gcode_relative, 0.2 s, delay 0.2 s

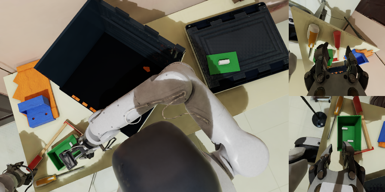R 271 245 100, -11 67 -74, 99 13 -3, 31. L 330 467 75, 20 -12 -97, 92 37 14, 51. Camera 169 -7 1166, 16 -10 -98, -51 -86 0

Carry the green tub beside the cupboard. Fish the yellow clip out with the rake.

T1 G91 G1 X-3.2 Y19.1 Z-19.6 A0.0 B0.0 C0.0 S26.1
T2 G91 G1 X5.0 Y-7.3 Z-25.9 A0.0 B0.1 C0.4 S52.0
